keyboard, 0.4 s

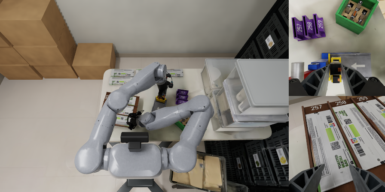R -109 1096 397, -58 75 32, 48 0 88, 39. L 150 990 561, 29 95 -6, -30 3 -95, 18. Camera 1212, 0 88 48, 100 -1 0

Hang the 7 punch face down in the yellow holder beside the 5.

L> a1 f13 x18
